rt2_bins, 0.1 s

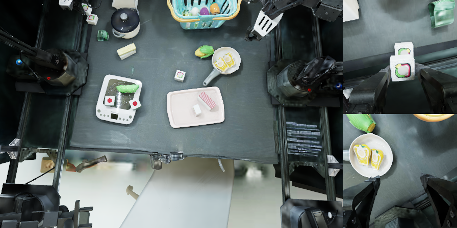R 135 -260 153, 14 22 -97, 84 -55 0, 60. L 265 390 73, -2 -18 -98, -99 16 -1, 37. Camera -310 8 794, 20 1 -98, 5 -100 0

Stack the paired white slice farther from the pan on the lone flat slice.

0 128 128 128 128 128 128 0 128 128 128 128 128 128 255
